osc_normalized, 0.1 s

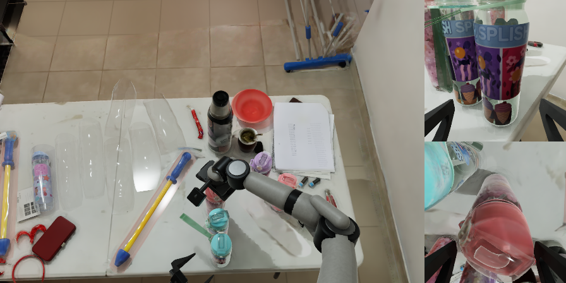R 478 28 213, 0 0 -100, 68 73 0, 76. L 258 78 93, 66 -75 -7, -75 -66 -1, 87. Camera 20 31 1354, 48 1 -88, 0 -100 -1

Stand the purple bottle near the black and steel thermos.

[0.001, 0.001, 0.020, 0.000, 0.000, 0.000, -0.72, 0.000, 0.000, 0.000, 0.000, 0.000, 0.000, -0.95]
